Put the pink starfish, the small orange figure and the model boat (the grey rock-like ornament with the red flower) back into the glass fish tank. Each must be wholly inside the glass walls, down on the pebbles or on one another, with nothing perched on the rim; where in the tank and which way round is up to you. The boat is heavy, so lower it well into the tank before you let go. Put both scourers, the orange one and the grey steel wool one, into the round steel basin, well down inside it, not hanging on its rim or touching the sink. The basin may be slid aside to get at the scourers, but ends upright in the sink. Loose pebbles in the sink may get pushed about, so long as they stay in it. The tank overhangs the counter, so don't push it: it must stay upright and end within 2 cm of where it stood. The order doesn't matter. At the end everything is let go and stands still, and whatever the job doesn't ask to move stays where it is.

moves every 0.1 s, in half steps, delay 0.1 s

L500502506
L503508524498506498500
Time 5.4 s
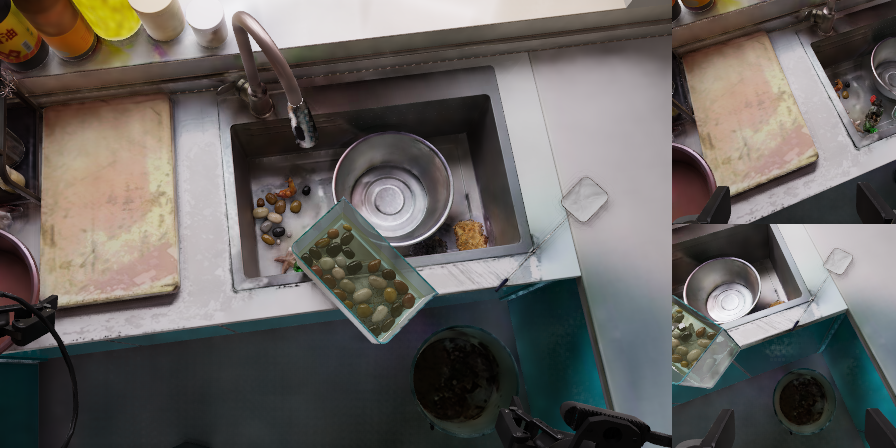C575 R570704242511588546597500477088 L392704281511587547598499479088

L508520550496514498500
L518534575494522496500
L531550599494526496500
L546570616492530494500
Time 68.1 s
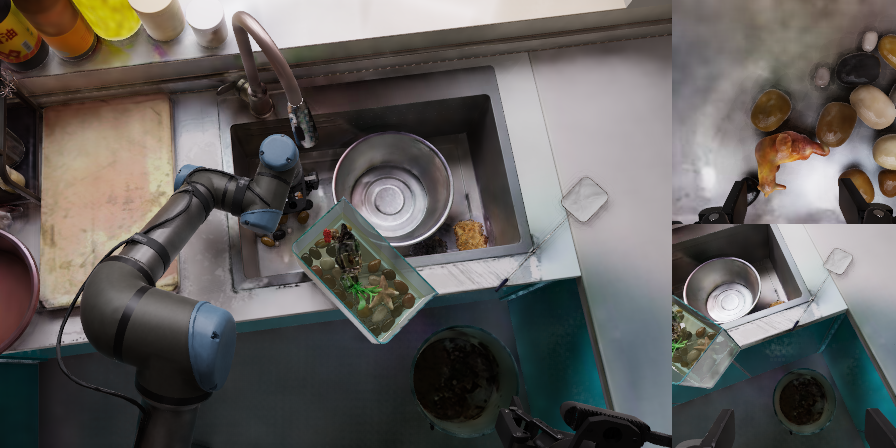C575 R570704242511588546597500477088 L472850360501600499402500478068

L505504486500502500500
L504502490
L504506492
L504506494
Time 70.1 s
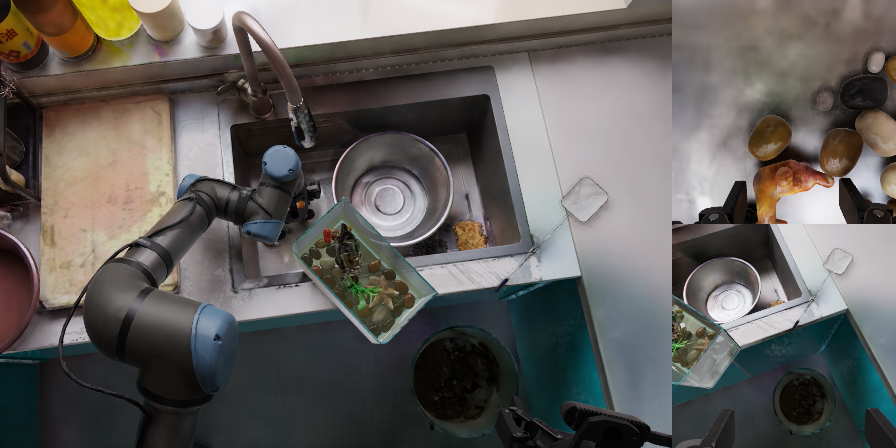C575 R570704242511588546597500477088 L473853356501600500402501479068

L500508496
L500506496
L502504498
L502504498
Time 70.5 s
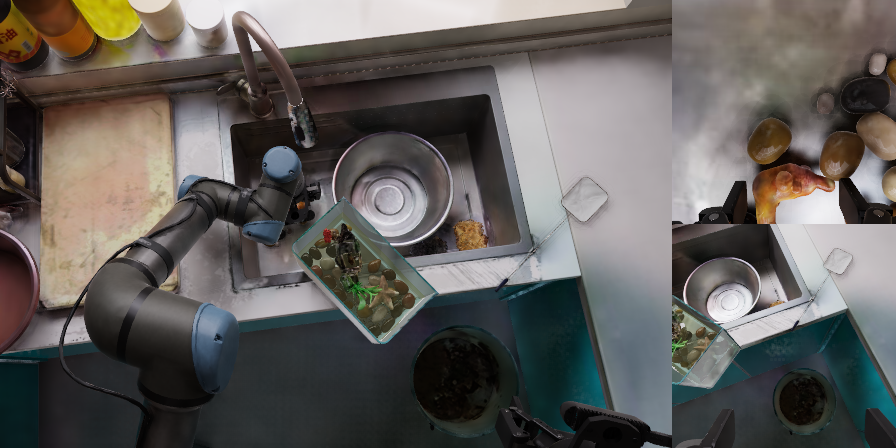C575 R570704242511588546597500477088 L473854356501600500402501479068

hold
L500504498
L500504498
L500504498
L500504498
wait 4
L502500500500500500460
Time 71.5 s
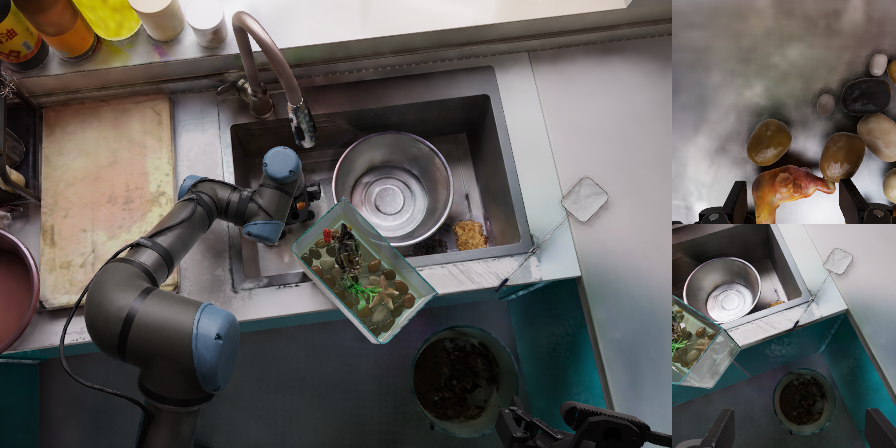C575 R570704242511588546597500477088 L473854356501600499402500479068

L500500500500500500460
L500500500500500500460
L500500498500500500460
L500500500500500500460
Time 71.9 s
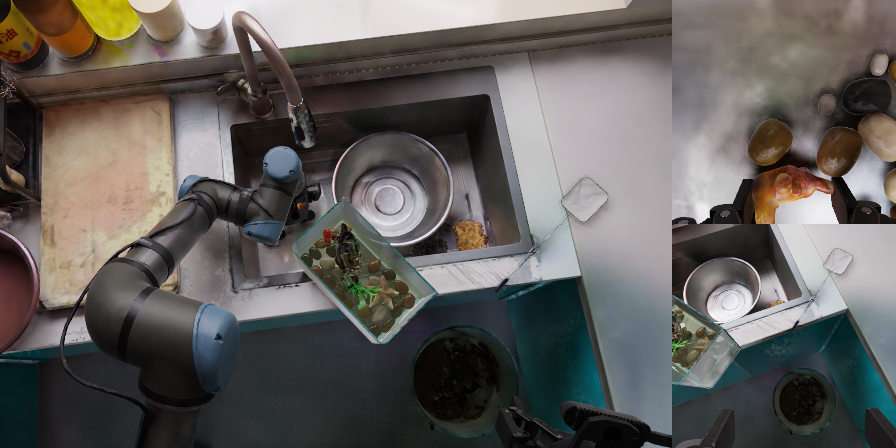C575 R570704242511588546597500477088 L473854356501600499402500479058

L500500500500500500460
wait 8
L498488500500496498490
L496454500500486494490
L490402500499472488490
L484348501497458482490
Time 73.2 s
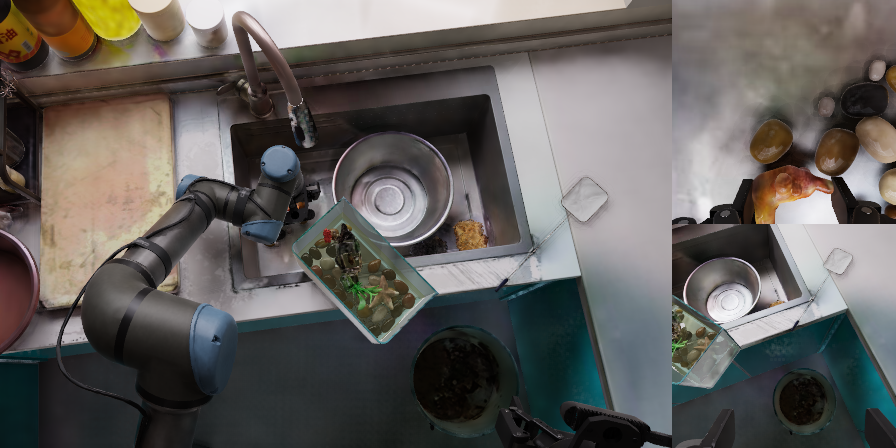C575 R570704242511588546597500477088 L473847356504600499404503472058

L480310493497446476490
L475284479493436470490
L470266463491430468490
L467260447488428467490
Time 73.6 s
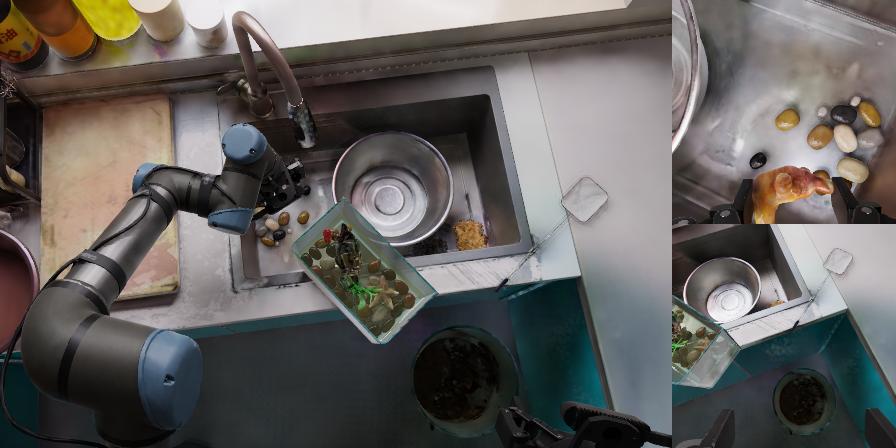C575 R570704242511588546597500477088 L469811352521598499423516438058

L467264431486428467490
L468280417484430467490
L472302413483436469490
L478330413485444471490
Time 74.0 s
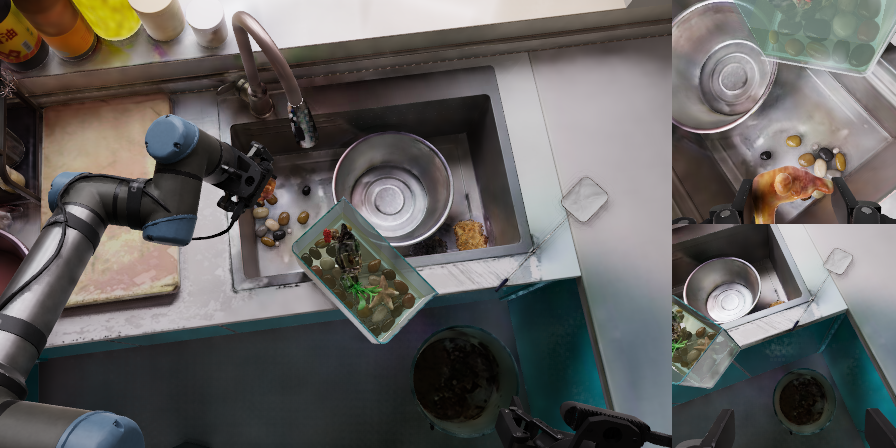C575 R570704242511588546597500477088 L463771338540592504461520410058

L482364423487454475490
L487400437489464480490
L492438460491478488490
L497472482496490494490
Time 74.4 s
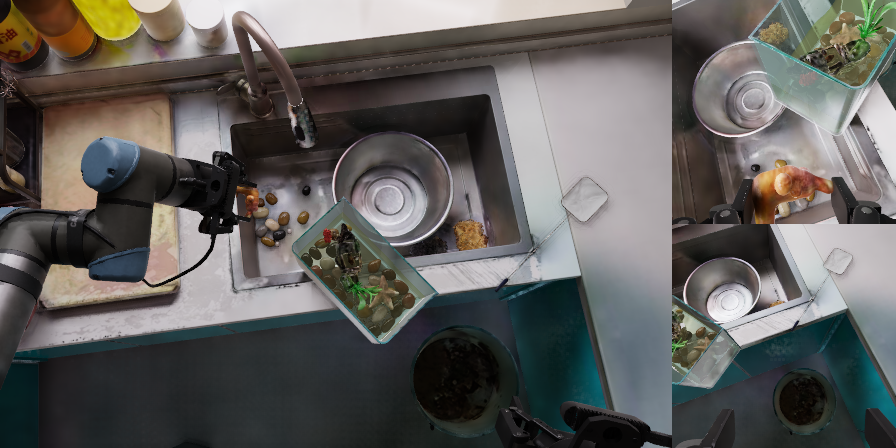C575 R570704242511588546597500477088 L461752327549587508485517403058

L500492496
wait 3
L502498500
L516500495496496502490
L536500490492492506490
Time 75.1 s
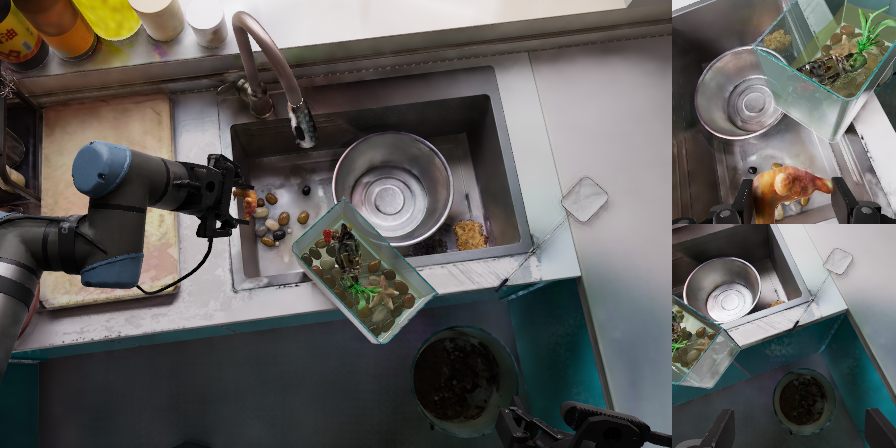C575 R570704242511588546597500477088 L461750326551586508488516402058

L555502483488486509490
L571504477486484511490
L585504470485480513490
L596502465483476515490
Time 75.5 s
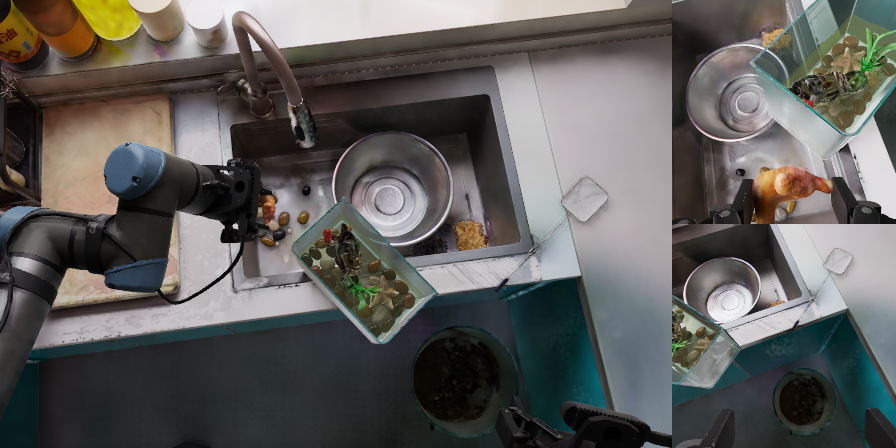C575 R570704242511588546597500477088 L473750322544589505497507400058

L604500459485472517490
L610500453487470517490
L612498447489470517490
L609498443491470516490
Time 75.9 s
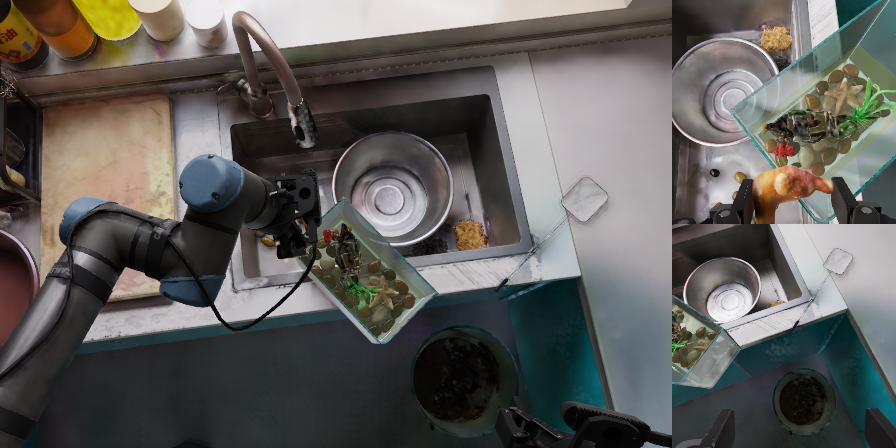C575 R570704242511588546597500477088 L490750315535593504513500401058

L605496439495470516490
L601494439497470514490
L591494442499472512490
L580494446500476508490
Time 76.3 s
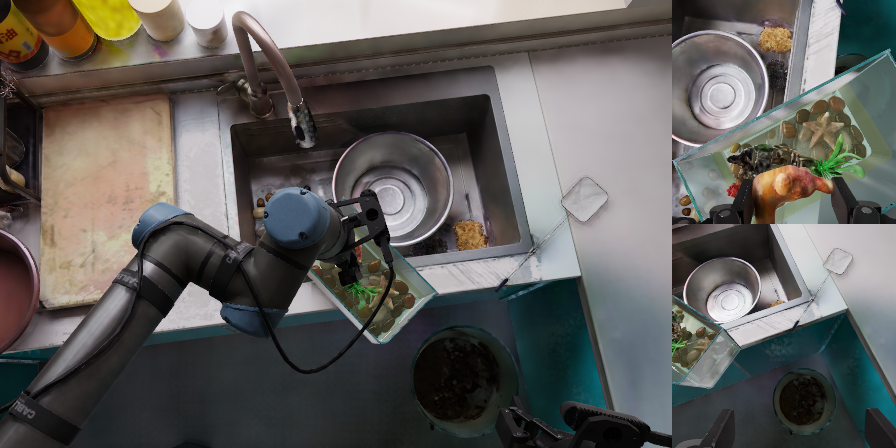C575 R570704242511588546597500477088 L509748304525596507532498405058

L564496453500480508490
L550496464500486506490
L531498479500492504490
L514500489
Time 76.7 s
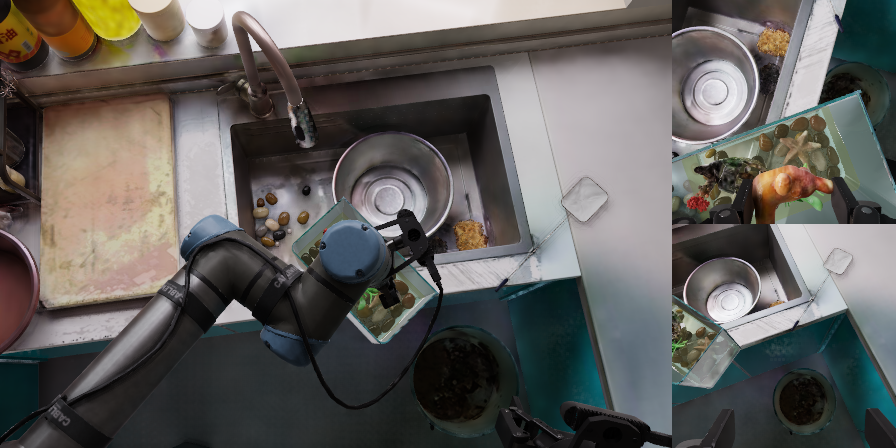C575 R570704242511588546597500477088 L520747295520597510543500410058

L504502498
hold
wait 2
L504528504
L513594513
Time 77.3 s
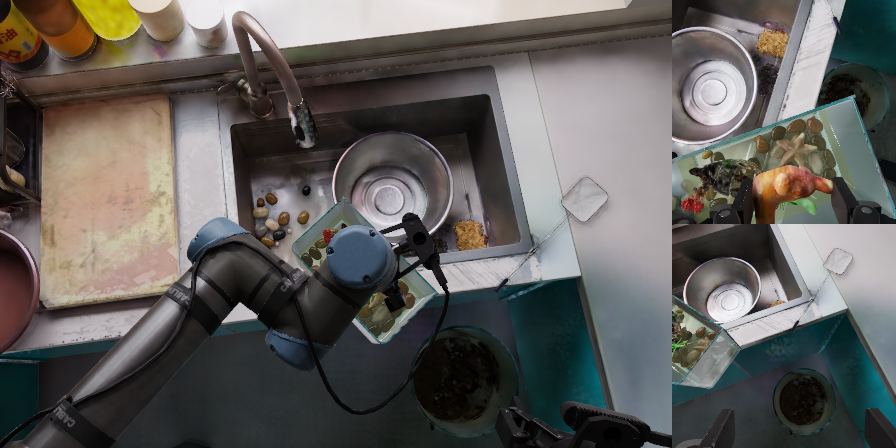C575 R570704242511588546597500477088 L521748295520597510544501410058

L519674517
L517722511
L506714500
L498654492
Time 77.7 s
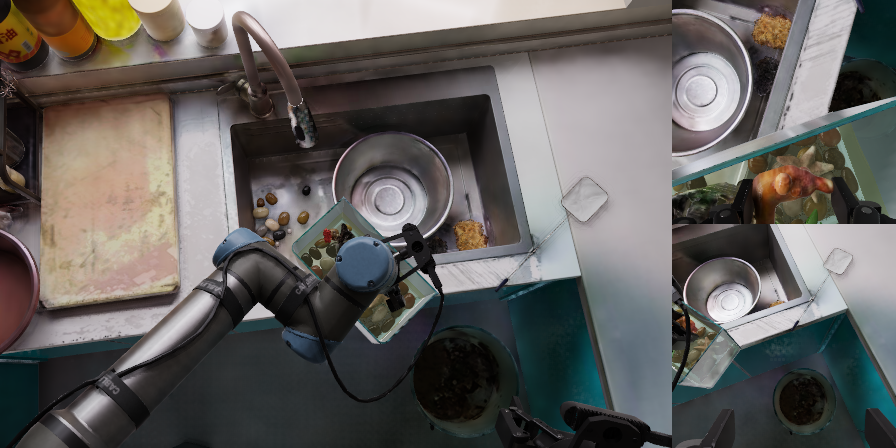C575 R570704242511588546597500477088 L524782298520597510544501410058

L498574494
L500520498
hold
hold
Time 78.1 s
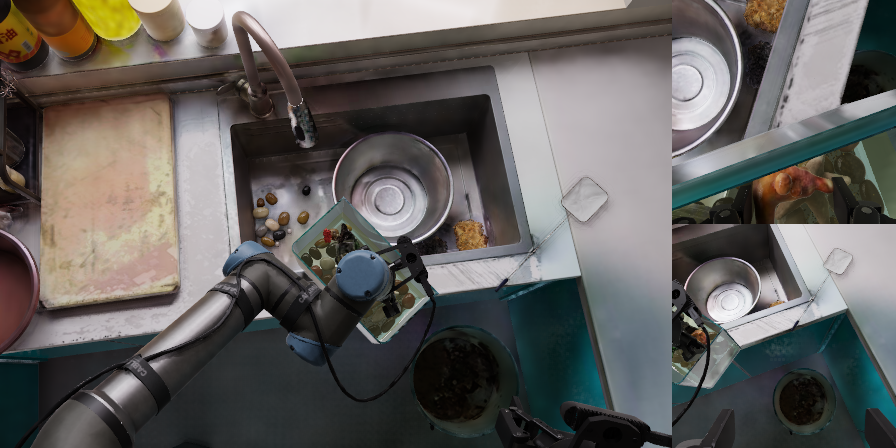C575 R570704242511588546597500477088 L523792297520597510544500410058

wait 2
L500500500500500500514
L500500500500500500511
L500500498500500500511
L500500498500500500507
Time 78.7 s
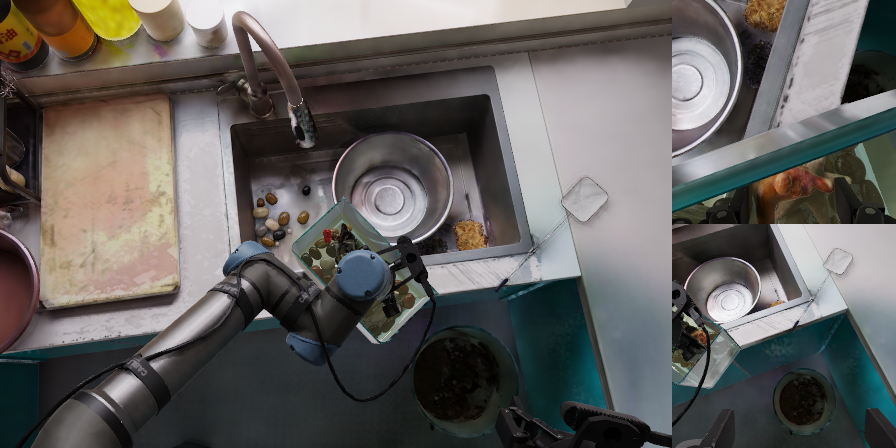C575 R570704242511588546597500477088 L523792297520597510544500410070

hold
hold
hold
hold
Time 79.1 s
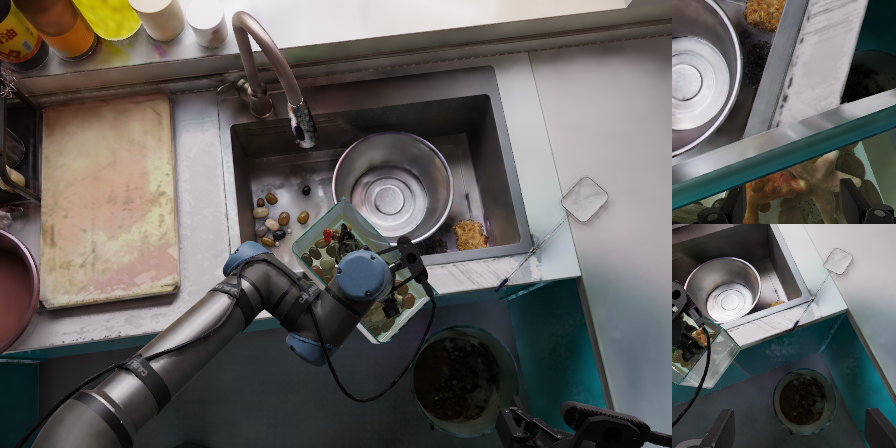C575 R570704242511588546597500477088 L523792297520597510544500410068

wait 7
L500474504
L502410506
L500330506
L492278498
L481284487
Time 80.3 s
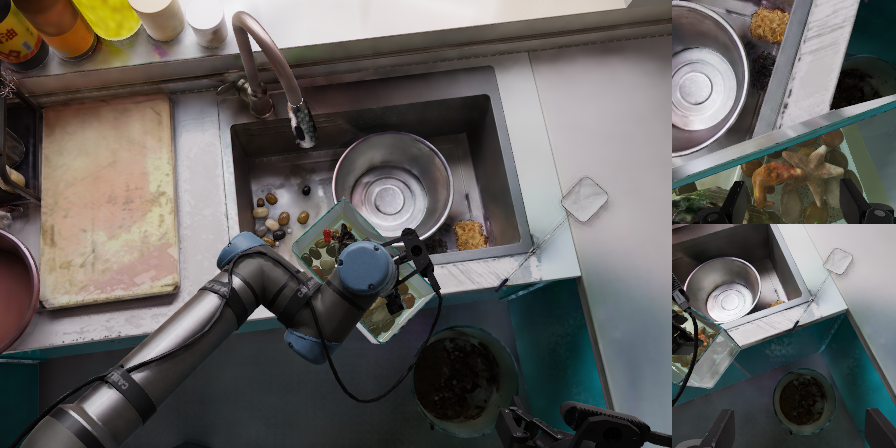C575 R570704242511588546597500477088 L523767297520598510544500410068

L479342485
L488424491
L496480500
hold
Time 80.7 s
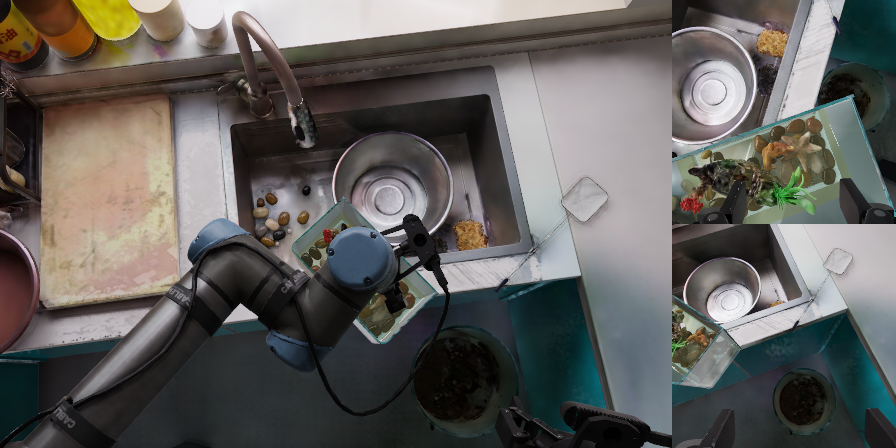C575 R570704242511588546597500477088 L521747295520597510544501410068

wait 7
L480494503500496500500
L424476512500490500500
L353454515500480500500
L292440510500472500500
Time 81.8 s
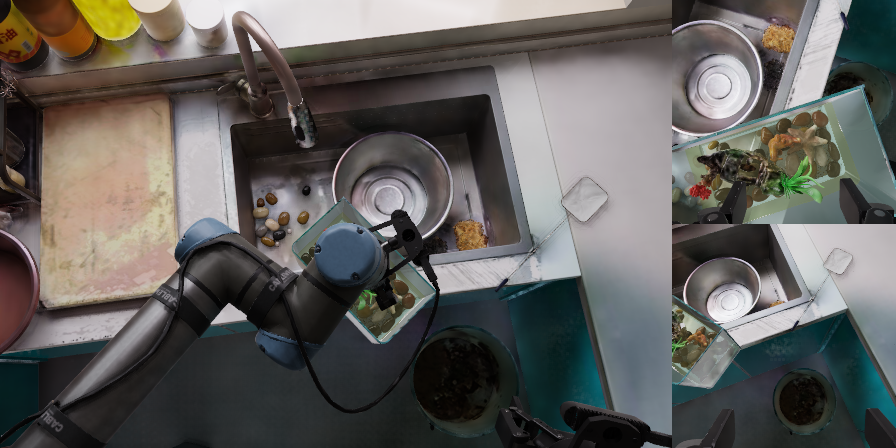C575 R570704242511588546597500477088 L513745296519598511547500412068

L263442491502466500500
L262456469500464500500
L290472454500466500500
L334486452500472500500
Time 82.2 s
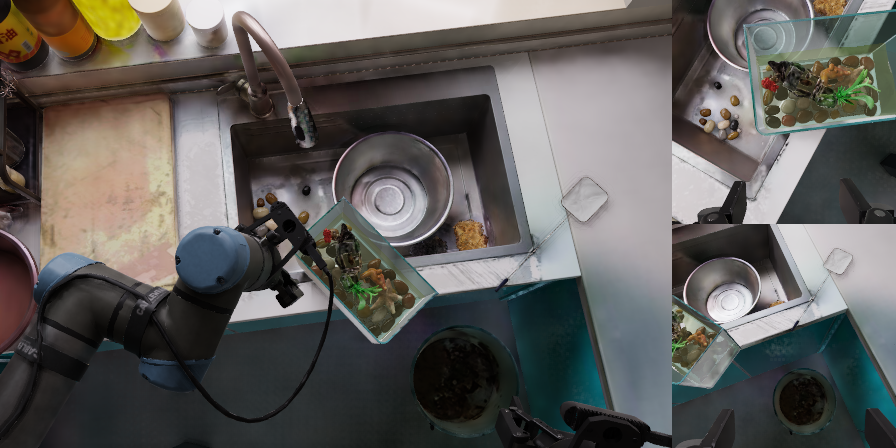C575 R570704242511588546597500477088 L467736293516598515566500425068

L396496463502482500500
L455498480500492500500
L490500494
hold
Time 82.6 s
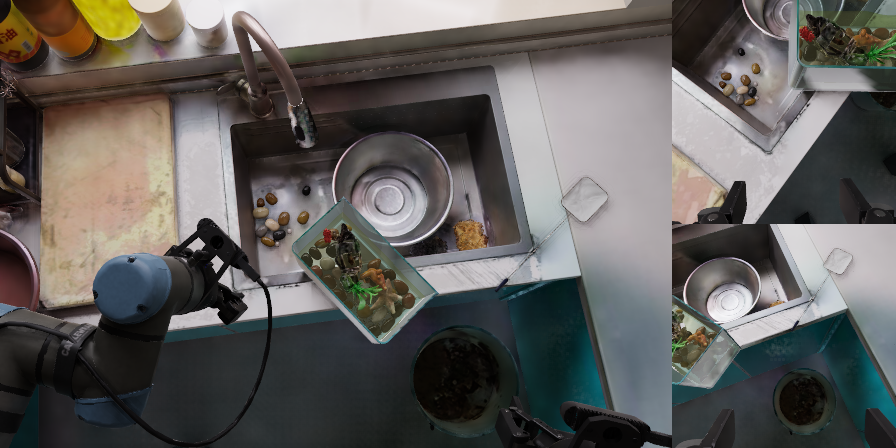C575 R570704242511588546597500477088 L454735288515598516572500431068

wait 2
R500494504502498498500
R501474514504494492500
R500442532507488484500
R498408548513482475500
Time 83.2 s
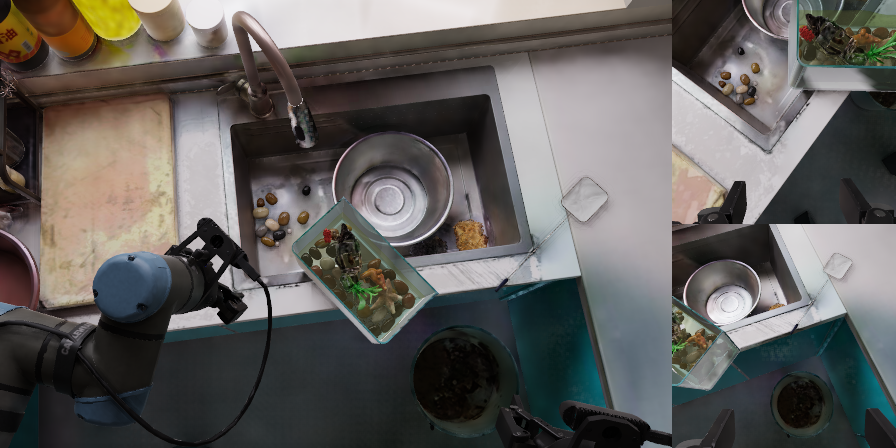C575 R570700245513586549598496481088 L454735289515598516572500431068

R495378562517476469500
R491350570522472463500
R484322577524470457500
R478298575528470453500
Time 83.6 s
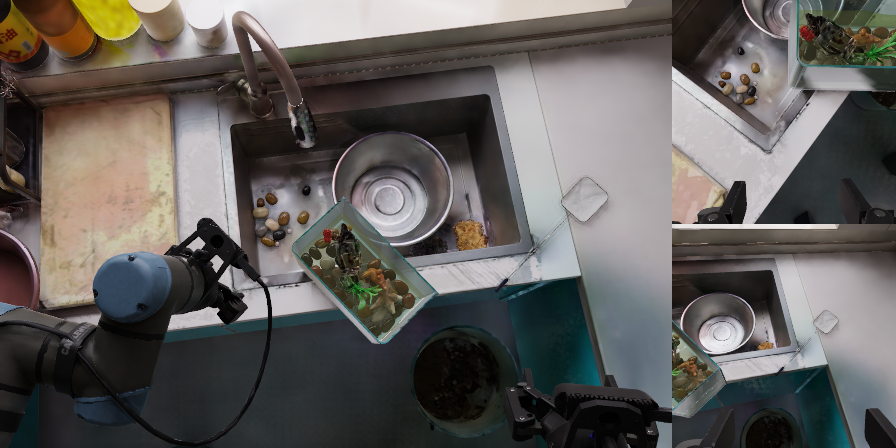C575 R569674257522575562597476495088 L454735288515598516572500431068

R469274572530472449500
R463260564534474446500
R458250550536476446500
R458244534536478448500
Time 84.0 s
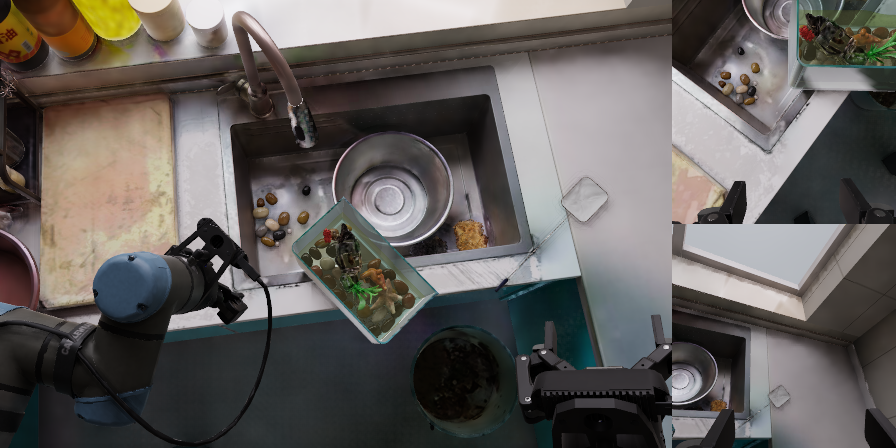C575 R563632269531552580584445502088 L454735288515598516572500431068

R461242516534484450500
R464250498534490454500
R473264481532494458500
R484282467530498463500
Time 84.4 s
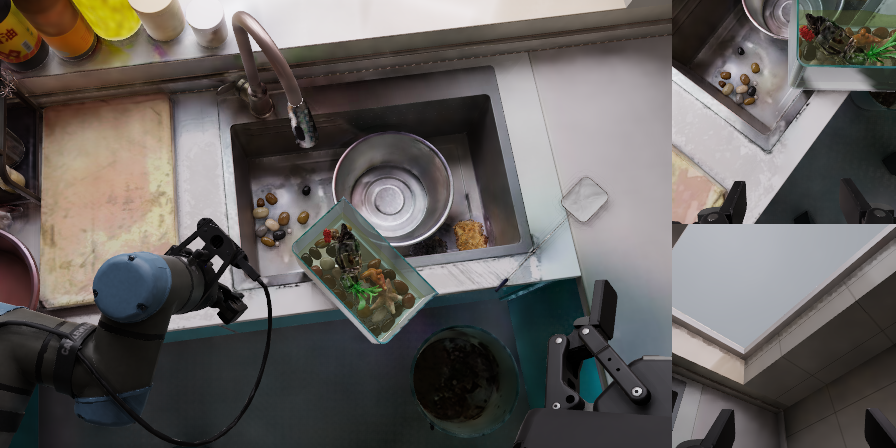C575 R556586269536523591564423494088 L454735288515598516572500431068

R498302454526504467500
R510330447523508473500
R519356443517510479500
R527384445511510483500
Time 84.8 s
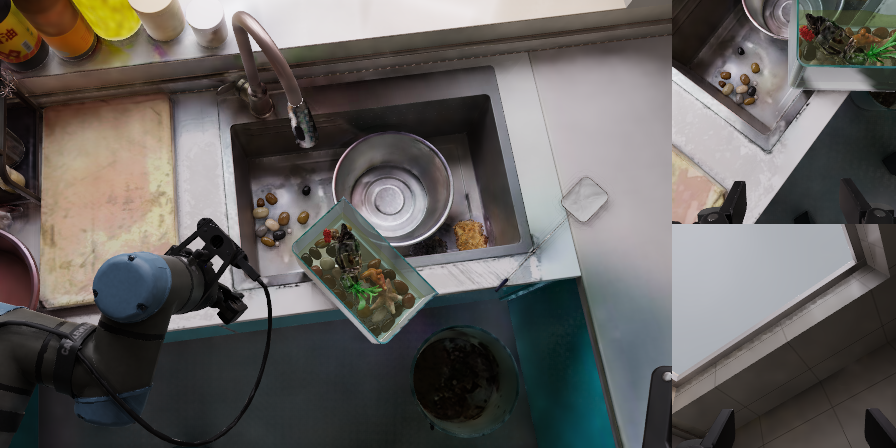C575 R557553260541502591549415480088 L454735288515598516572500431068

R534410446507512488500
R538434454506512490500
R538452460502512494500
R536468466500510496500
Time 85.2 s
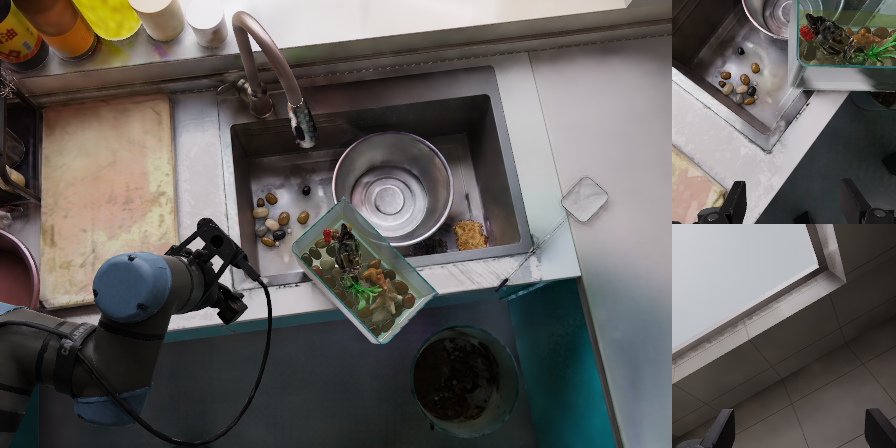C575 R564538251548495588541413473088 L454735288515598516572500431068

R529480475498508498500
R521490483
R516494489498502498500
R504498496
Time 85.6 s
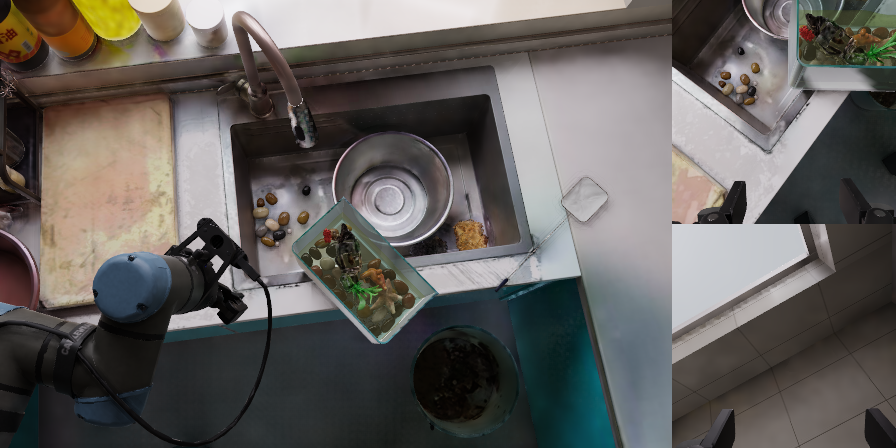C575 R568536248551496586539412473088 L454735288515598516572500431068

R504500498
hold
hold
hold
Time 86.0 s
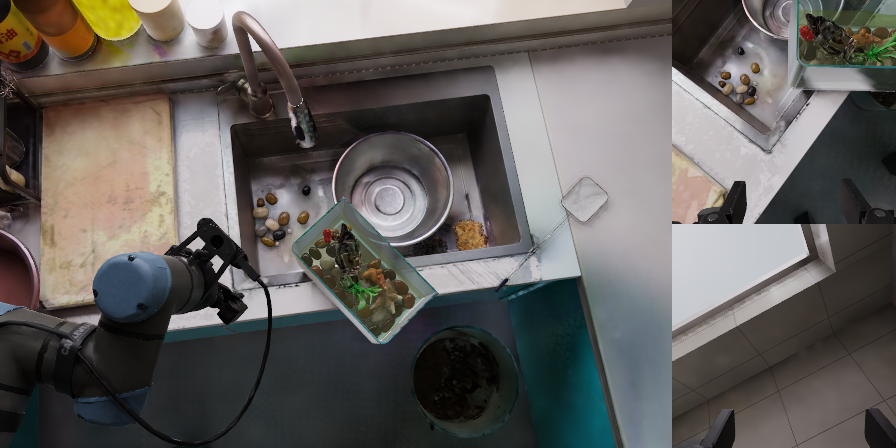C575 R569536248551496586538412473088 L454735288515598516572500431068

hold
R516500495502500508500
R557510483505496524500
R617532478508490548500
R670576492505482572500
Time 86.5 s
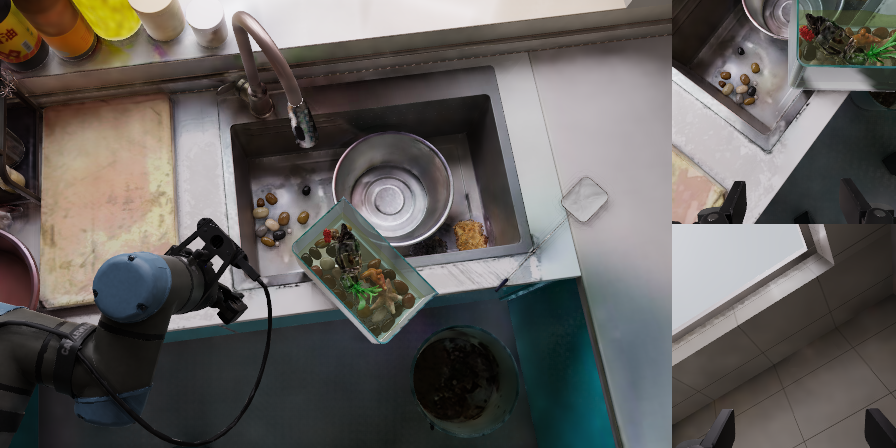C575 R577538245549500587550418472088 L454735288515598516572500431068

R700634529498478590500
R690704581483472601500
R642764629467466604500
R575688597475476567500
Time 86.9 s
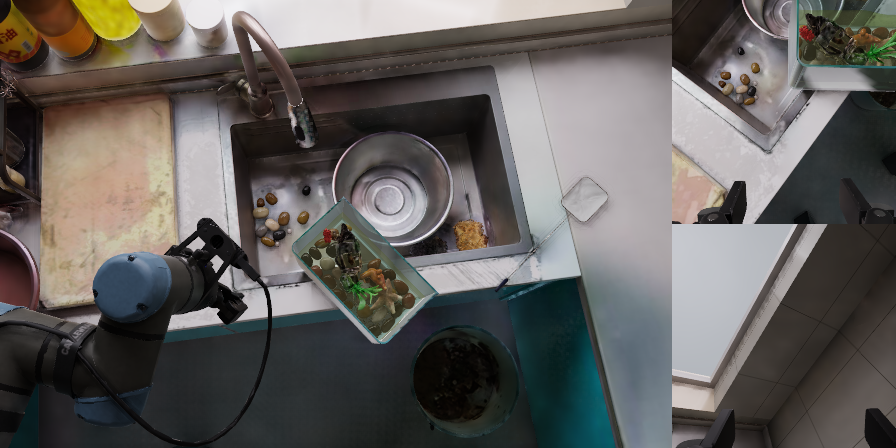C575 R611570257525531592592462488088 L454735288515598516572500431068

R523702605467472562500
R483724611459468562500
R477694599464470554500
R454666576466474542500
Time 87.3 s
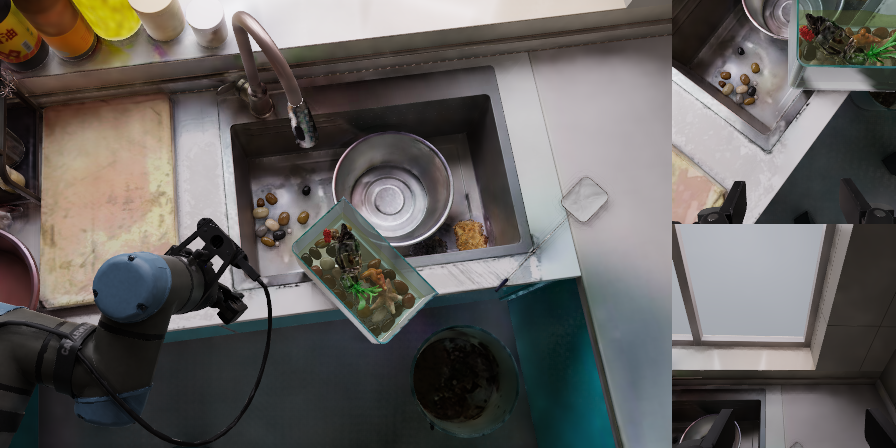C575 R613604274495553585600495508088 L454735288515598516572500431068

R445642561470476533500
R437644561468474534500
R469564523485488515500
R492516506
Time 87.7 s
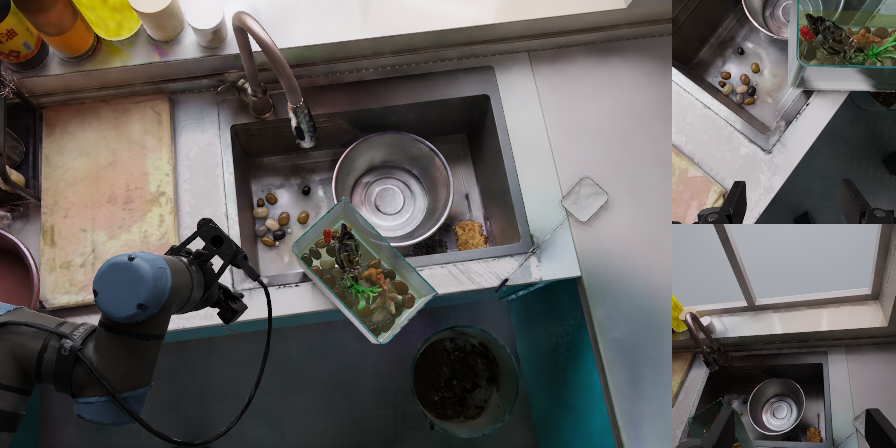C575 R604628284472564572596519521088 L454735288515598516572500431068

hold
hold
hold
R502512506498498498500
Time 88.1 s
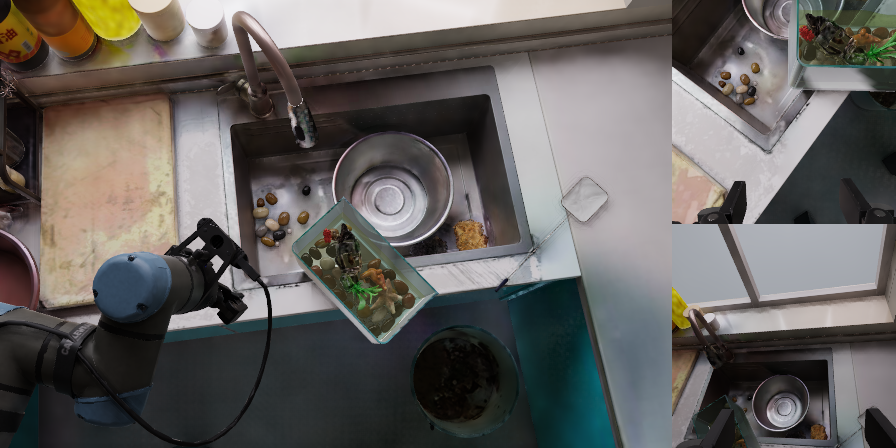C575 R603629285471564571596519522088 L454735288515598516572500431068

R513546525494490492500
R525596555489476482500
R532652585483462473500
R531700611478452467500
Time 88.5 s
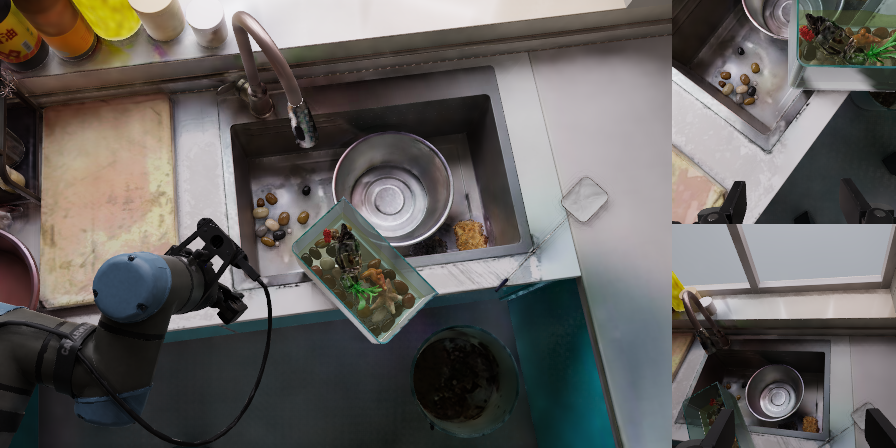C575 R606640291469569565595514529088 L454735288515598516572500431068

R520742629474442461500
R501774644474434457500
R492684594483456471500
R476698595483452471500
